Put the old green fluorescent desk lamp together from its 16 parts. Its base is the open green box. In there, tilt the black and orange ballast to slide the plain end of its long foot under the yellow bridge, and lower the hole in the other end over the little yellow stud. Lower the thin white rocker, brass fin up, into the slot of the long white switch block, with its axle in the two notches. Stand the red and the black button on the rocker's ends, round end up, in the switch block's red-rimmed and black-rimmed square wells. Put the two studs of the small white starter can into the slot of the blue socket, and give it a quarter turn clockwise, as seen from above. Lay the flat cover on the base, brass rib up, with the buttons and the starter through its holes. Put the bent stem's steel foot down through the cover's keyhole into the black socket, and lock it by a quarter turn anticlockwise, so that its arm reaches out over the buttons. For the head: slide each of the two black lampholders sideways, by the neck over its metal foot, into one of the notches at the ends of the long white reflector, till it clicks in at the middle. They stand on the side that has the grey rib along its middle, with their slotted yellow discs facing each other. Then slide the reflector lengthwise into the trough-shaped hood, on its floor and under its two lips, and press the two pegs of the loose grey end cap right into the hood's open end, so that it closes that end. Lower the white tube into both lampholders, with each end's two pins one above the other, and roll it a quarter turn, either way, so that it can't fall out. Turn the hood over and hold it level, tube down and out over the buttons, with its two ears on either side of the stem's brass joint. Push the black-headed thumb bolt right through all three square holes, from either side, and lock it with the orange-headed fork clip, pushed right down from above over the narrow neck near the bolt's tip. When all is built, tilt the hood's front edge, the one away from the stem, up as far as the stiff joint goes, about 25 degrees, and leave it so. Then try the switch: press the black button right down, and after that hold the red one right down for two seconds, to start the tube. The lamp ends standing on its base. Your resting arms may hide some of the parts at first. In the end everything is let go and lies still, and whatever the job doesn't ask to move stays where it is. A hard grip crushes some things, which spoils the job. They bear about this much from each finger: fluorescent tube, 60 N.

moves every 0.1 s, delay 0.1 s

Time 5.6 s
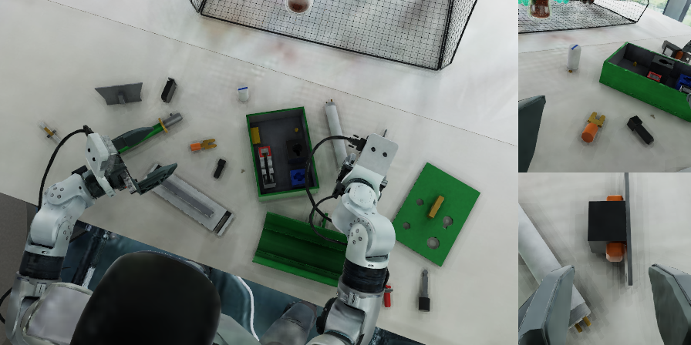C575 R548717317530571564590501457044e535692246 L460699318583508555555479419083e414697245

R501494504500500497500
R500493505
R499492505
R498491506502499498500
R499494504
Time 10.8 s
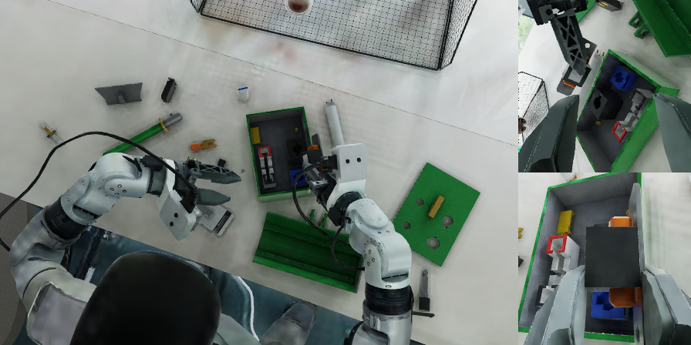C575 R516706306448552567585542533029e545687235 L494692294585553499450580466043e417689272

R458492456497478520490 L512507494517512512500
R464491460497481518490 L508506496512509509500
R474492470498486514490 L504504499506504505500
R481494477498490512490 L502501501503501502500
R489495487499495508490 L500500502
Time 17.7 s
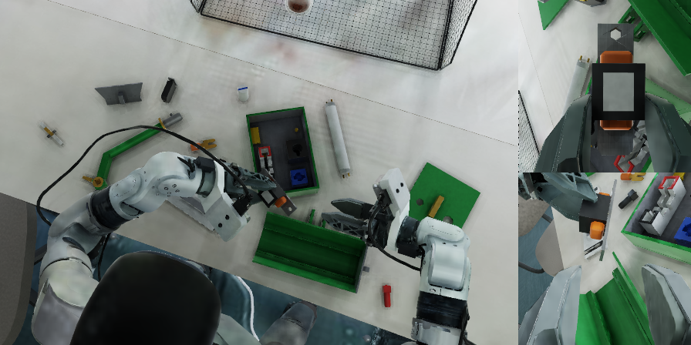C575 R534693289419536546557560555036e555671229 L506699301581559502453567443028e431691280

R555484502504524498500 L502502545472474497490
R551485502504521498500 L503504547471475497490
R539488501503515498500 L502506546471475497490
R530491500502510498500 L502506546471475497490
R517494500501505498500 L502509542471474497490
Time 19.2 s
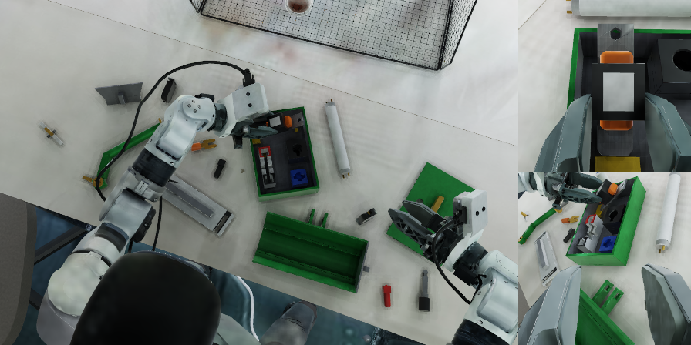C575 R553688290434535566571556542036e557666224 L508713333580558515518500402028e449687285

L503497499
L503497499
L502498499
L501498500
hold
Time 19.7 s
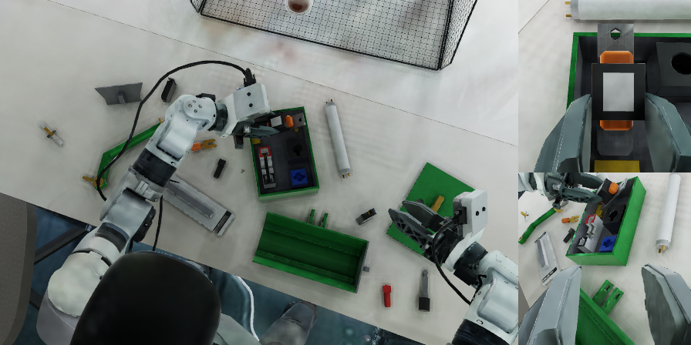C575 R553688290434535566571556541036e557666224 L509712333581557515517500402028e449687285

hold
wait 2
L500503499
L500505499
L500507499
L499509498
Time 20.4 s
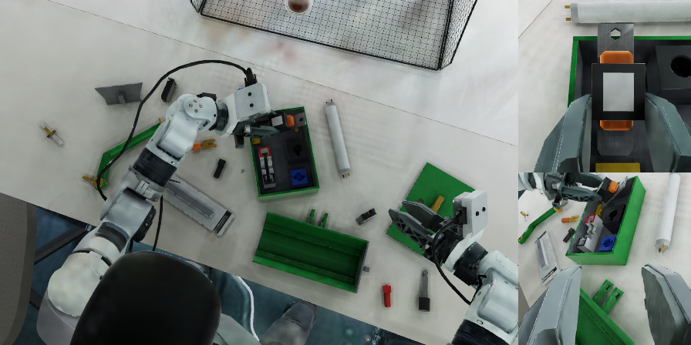C575 R553688289434535566571556541036e557666224 L509712333581557514517501401028e449687285

L499508498
L499507499499500501490
L500506499
L500506499499500502490
hold
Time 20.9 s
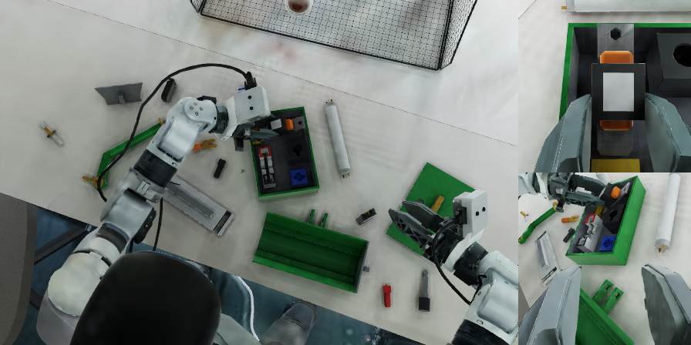C575 R553688289434535566571556541036e557666224 L509715332580558513516500401028e449688285

hold
hold
hold
L499501500500499503490
L498501499499499505490
L498502500499500506490
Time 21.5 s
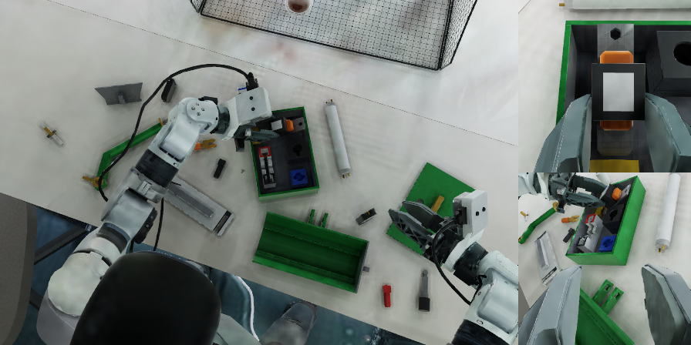C575 R553688289434535566571556541036e557666224 L509715332578561514517500402028e449687286

L498502501499500505490
L497503500499500506490
L497504498498500506490
L497503499499500506490
L497502500499500506490
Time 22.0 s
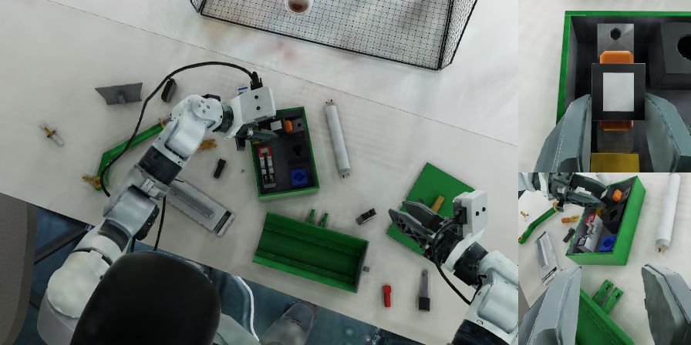C575 R553688289434535566571556541036e557666224 L508716332573567513517501401028e450685286

L496503500499500506490
L496503500499500505490
L497501500499500503490
L497501500
L497501500
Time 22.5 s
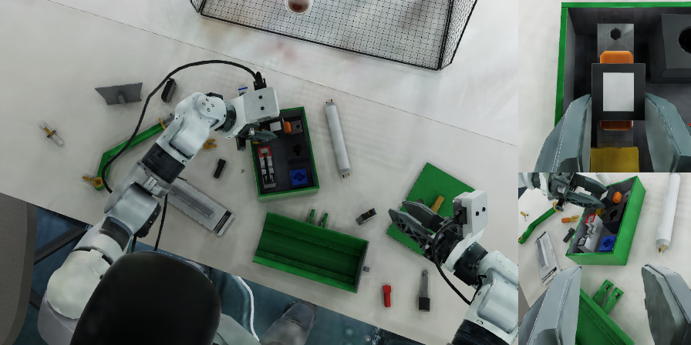C575 R553688289434535566571556541036e557666224 L508717332570571512517501401028e451684287

L498501500
L498501501
L498501501
L498500501
L498500501
hold
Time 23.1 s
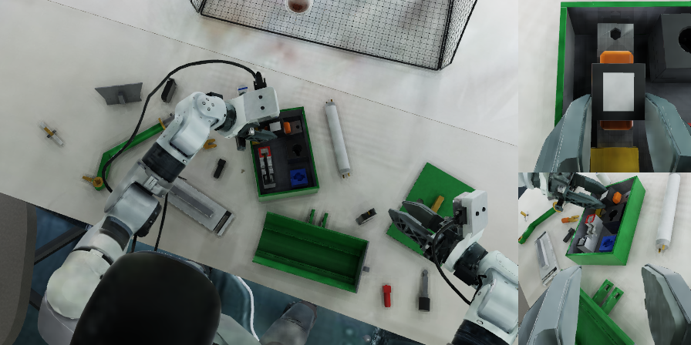C575 R553688289434535566571556541036e557666224 L508717332569571512516500401028e452684288

hold
L499501500500499503490
L499502501499499505490
L499502501499499507490
L500503500499500507490
L500503500500500507490
L500503500500500507490
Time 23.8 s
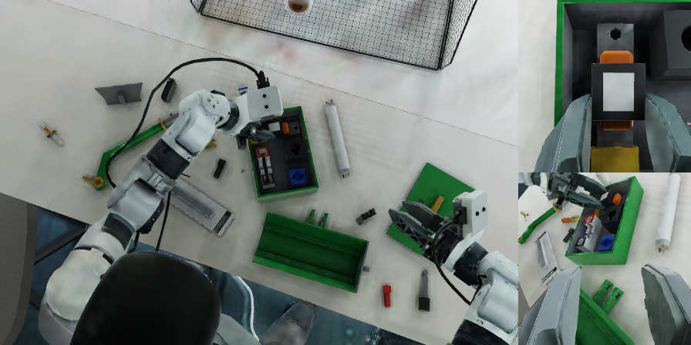C575 R553688289434535566571556541036e557666224 L507717332563577511517500402028e453681289

L501502500500500506490
L502502500500500506490
L503502500500500505490
L503502500500500504490
L504503499500501505490
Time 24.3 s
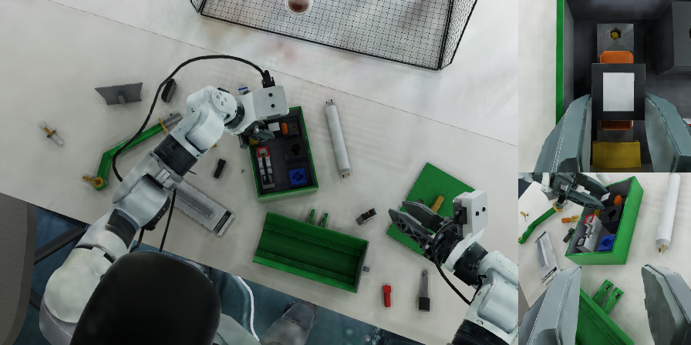C575 R553688289434535566571556541036e557666224 L507718332556583510518500402028e457677290

L504504499500501506490
L504505499499501507490
L504505499499501507490
L503504499500501505490
L503503499501501502490
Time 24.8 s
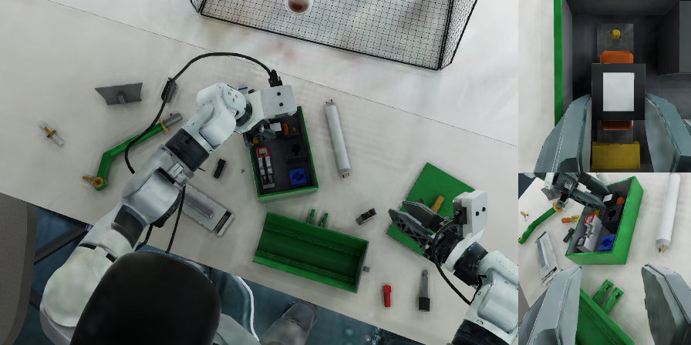C575 R553688289434535566571556541036e557666224 L507719332549587508519499402028e461674290

L503503499
L503503499
L503503499
L503503499
L502503499
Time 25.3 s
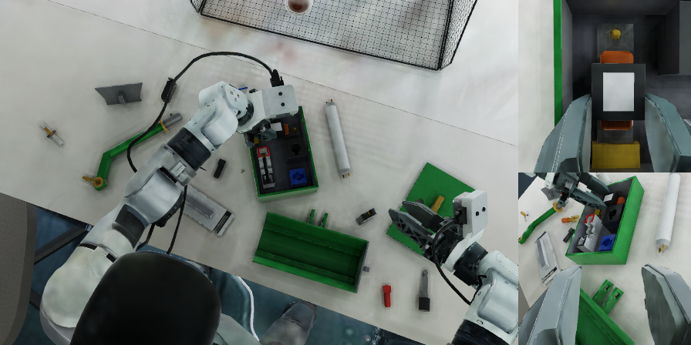C575 R553688289434535566571556541036e557666224 L507719332548587508518499402028e461673290

L502503498
L502503498
L502502498
L501502498
L501503498
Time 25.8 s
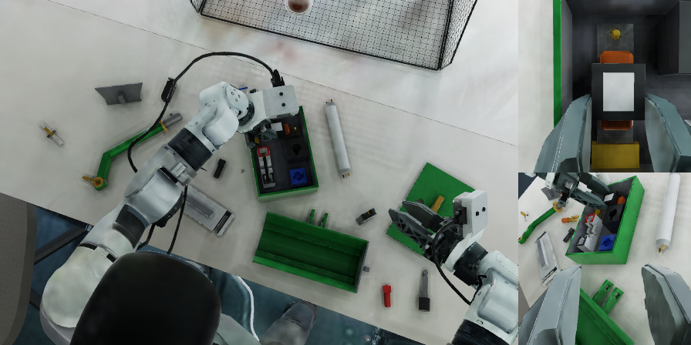C575 R553688289434535566571556541036e557666224 L508719332548587509518500402028e462673290

L501502498
L501502499
L501502498
L501502499
L500502499
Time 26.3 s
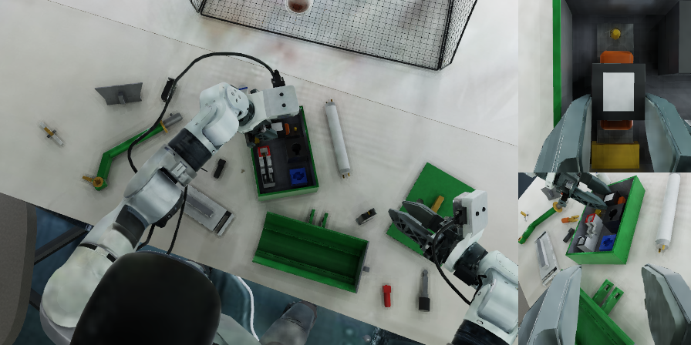C575 R553688289434535566571556541036e557666224 L508719332548587509518501402028e462673290

L500502499
L500502499
L500501499500500500514
L500500500500500500506
hold
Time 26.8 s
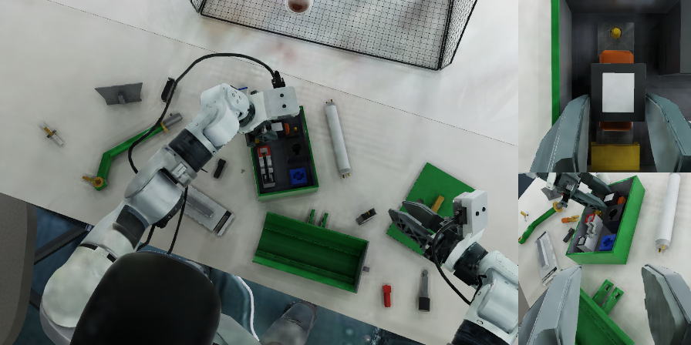C575 R553688289434535566571556541036e557666224 L508720332548587509518500402036e462673290

L500497502
L499493501
L498490501
L496481500
L492477500
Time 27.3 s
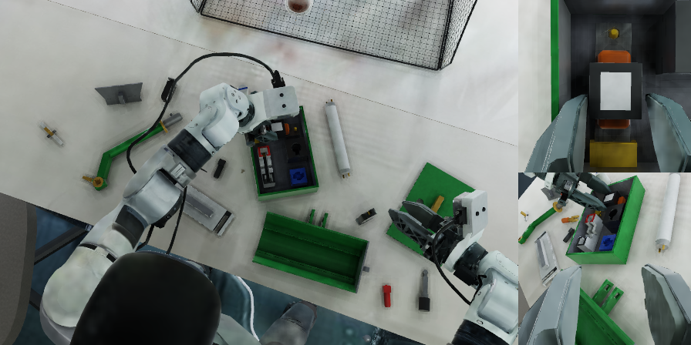C575 R553688289434535566571556541036e557666224 L507717332548587510518501402034e456675290

L468477500506502503500
L447480499512505506500
L436483497519509511500
L440483494521513512500
L439486495520516515500
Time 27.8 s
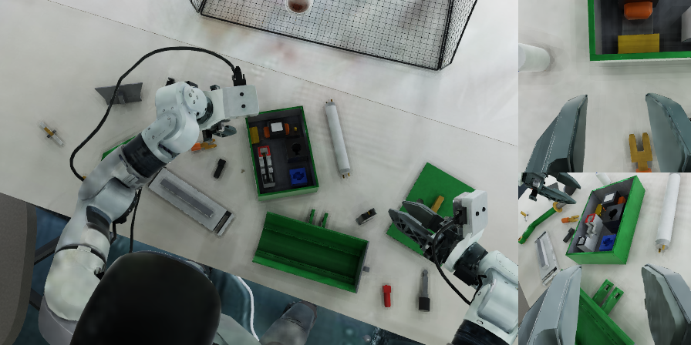C575 R553688289434535566571556541036e557666224 L480711332536590524507523403034e435677289

L437487497518516517500
L436489498514517520500e446477484
L435491499512517521500e450472481
L434494498506517522500
L435496497502518522500
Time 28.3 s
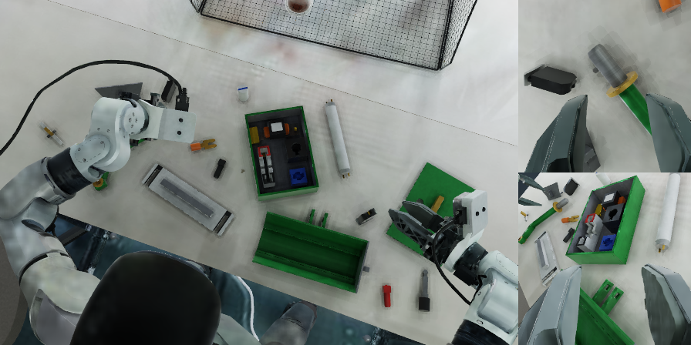C575 R553688289434535566571556541036e557666224 L451710330513593533477536410034e415670283

L433495500498516522500
L430495502496514521500
L428497502492512520500
L425499500489511519500
L431502500488508516500
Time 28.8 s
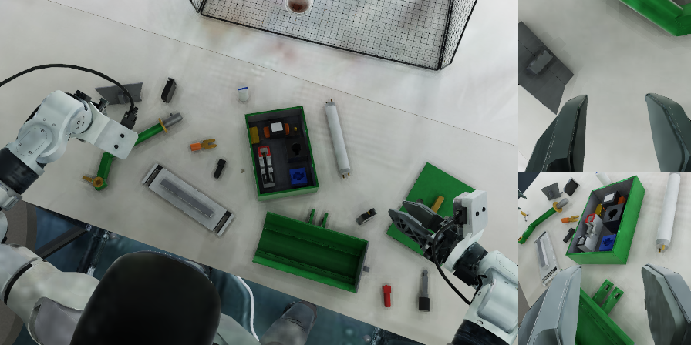C575 R553688289434535566571556541036e557666224 L422710329490597524446515417034e406661276

L435502500489505513500
L450503499492501509500
L461504498495499506500
L476502498498498503500
L486498500
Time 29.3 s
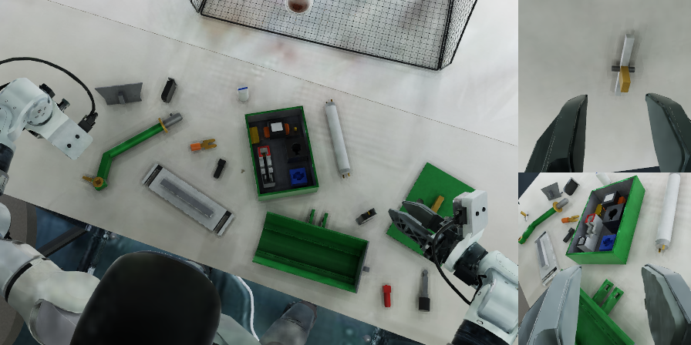C575 R553688289434535566571556541036e557666224 L404713329479597514439498421034e407661278

L492497500
L493496500
L494496500
L494496500
L494497500
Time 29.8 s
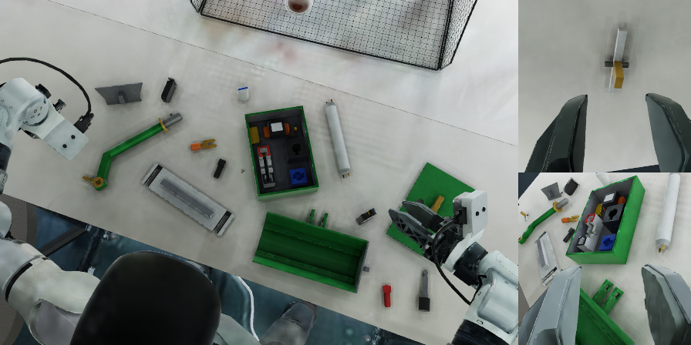C575 R553688289434535566571556541036e557666224 L403713329479597514439498420034e407661278

L495497500
L497498500
hold
hold
hold
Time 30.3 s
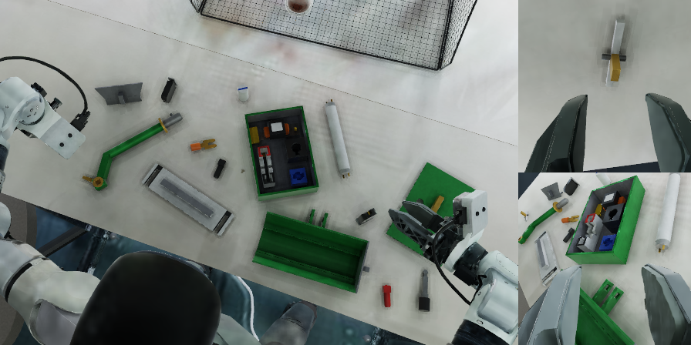C575 R553688289434535566571556541036e557666224 L402712329479597515440499420032e408661278

L498508501500503500492
L496515502500505500492
L495518502500506500495
L496516500499505500500
L497514500499503500500
L498512500
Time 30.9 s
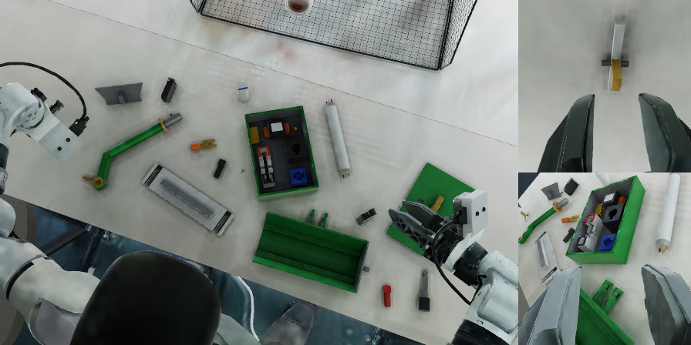C575 R553688289434535566571556541036e557666224 L400718330480597516436500423026e408663279

L499510501
L499509501
L500509502
L499509502
L500507501
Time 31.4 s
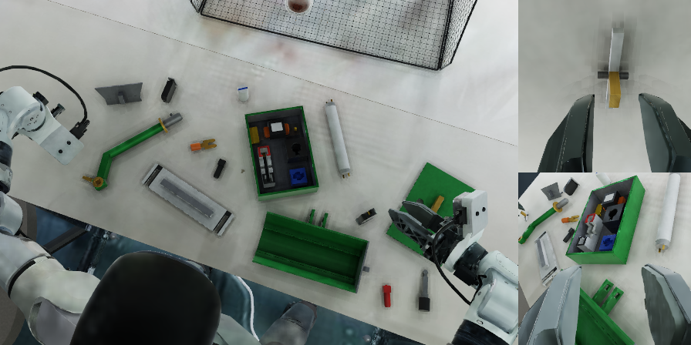C575 R553688289434535566571557541036e557666224 L399721331481597516436500423026e410664280

L500504500
L502502500
L502502499
L502502500
L501502500
hold
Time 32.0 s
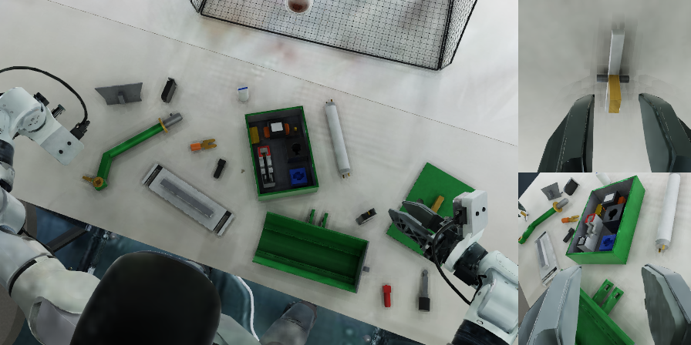C575 R553688289434535566571557541036e557666224 L399722331480597516436500423026e410665281

hold
hold
hold
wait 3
L500500500500500500475
L500500500500500500475
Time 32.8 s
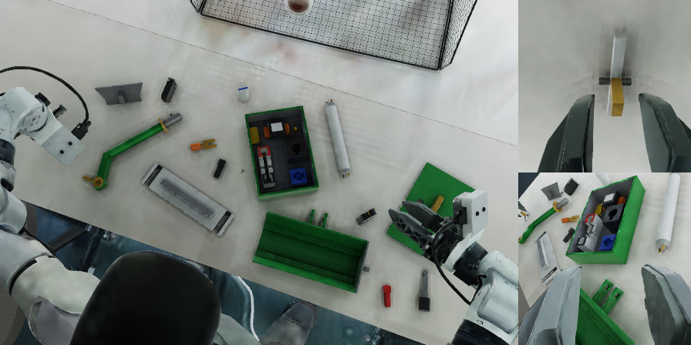C575 R553688289434535566571557541036e557666224 L399722331480597516435499424012e410665281

L500500500500500500489
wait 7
L500498500
L500497500
L500496499
L499495499
L501488500
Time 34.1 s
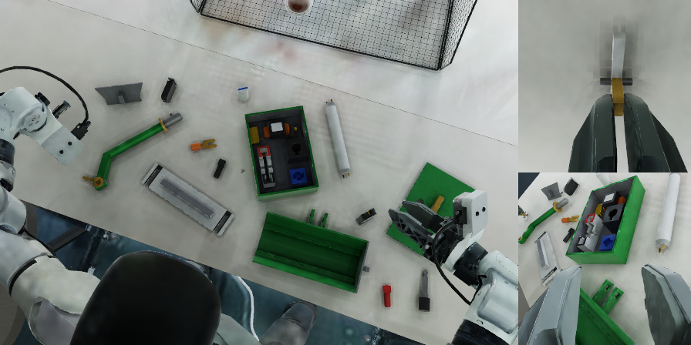C575 R553688289434535566571557541036e557666224 L399721330480597516435499424006e410663280

L500483500
L520470498500506499496
L541461495500512499496
L561463492501515498496
L570471489500515498496
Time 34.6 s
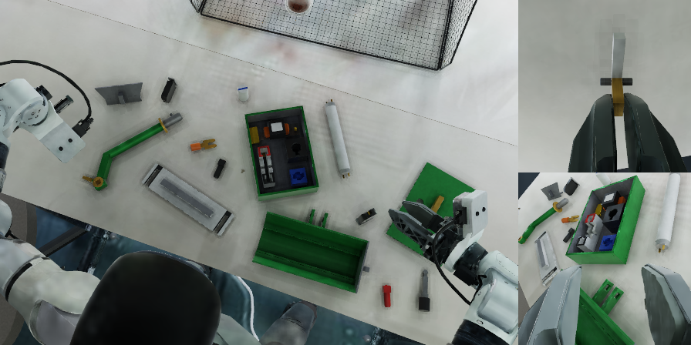C575 R553688289434535566571557541036e557666224 L409709329481596518428498431006e408660279

L572479488500513498496
L572482488501511498496
L572486488501510498496
L571487488501509499495e522490522
L568493485499509500495
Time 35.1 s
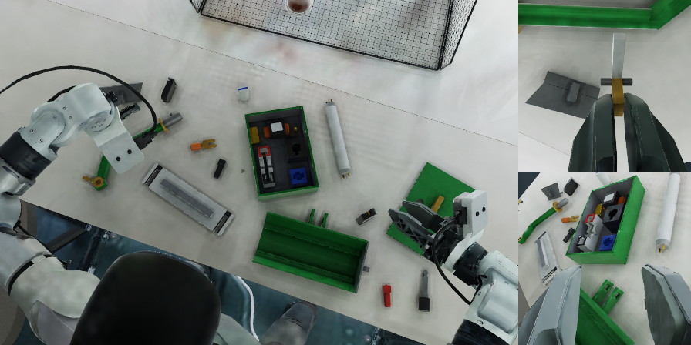C575 R553688289434535566571557541036e557666224 L442700326487596524415502447006e414659284

L566502482497508501495
L565505482497508501495
L564502485498508501495
L564501486499508501495
L564500488499508501495
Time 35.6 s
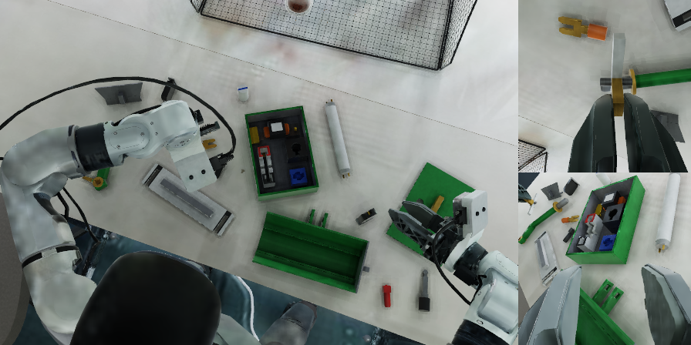C575 R553688289434535566571557541036e557666224 L474700318491597524407500463006e433655293

L565502490500509500495
L565505491500510499495
L552516495501509499495e547499494
L540525499501509499495e537501492
L522526501501506500495
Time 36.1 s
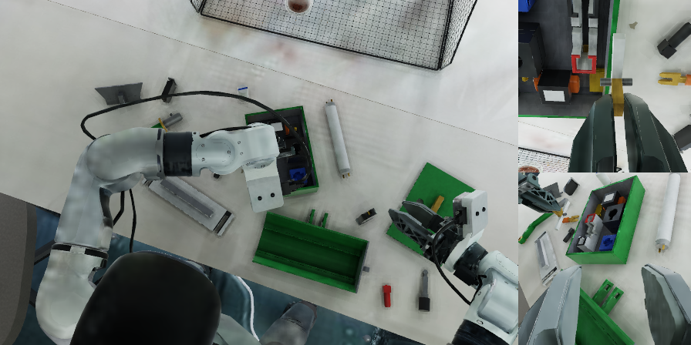C575 R553688289434535566571557541036e557666224 L501708314494597525402499480006e455656295

L513523501500504499495
L505512502
L504504501
L503498501
L503498500
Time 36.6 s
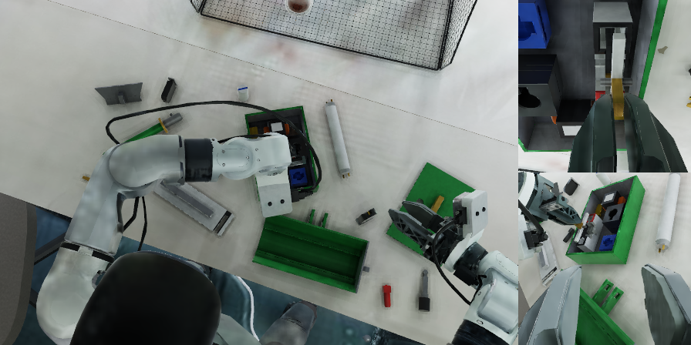C575 R553688289434535566571557541036e557666224 L502712314495597524402499482006e459657294

L503498499
L503498500
L503498500
L503498500
L502498500
L501499500
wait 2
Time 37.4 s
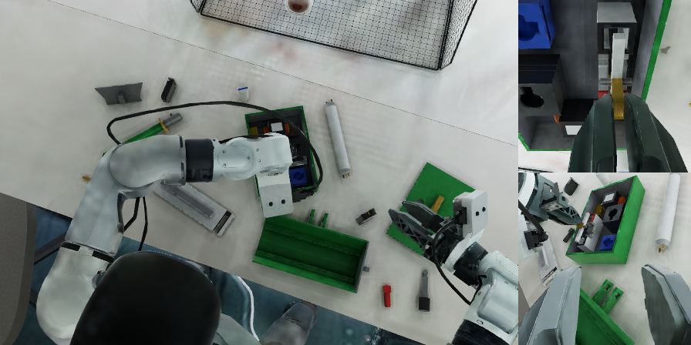C575 R553688289434535566571557541036e557666224 L503712314496597525402500483006e459657294

L500501501
L500503502
L500503501
L499503500
L499503499
L499503499
L499502499
L499503499
L498503499
L498503500
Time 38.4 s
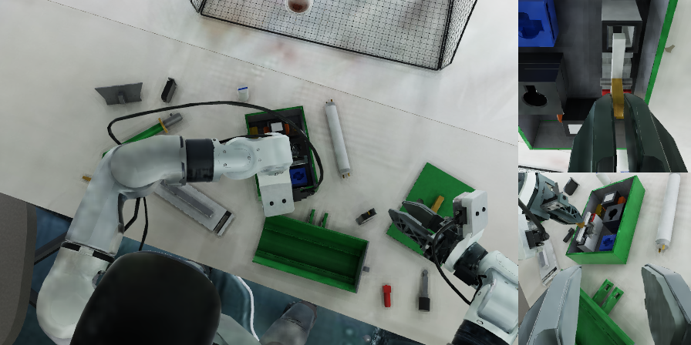C575 R553688289434535566571557541036e557666224 L503713314496597525402501482006e460657294

L499503500
L499503500e502493499
L499503499e502493499
L498504498
L498503497
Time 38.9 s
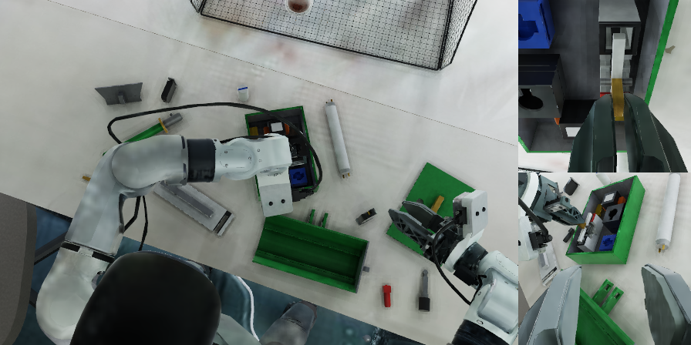C575 R553688289434535566571557541036e557666224 L503714314496597525402501483006e460656294

L498502497
L498501498
L497501500
L498501501
L498501502e502494499
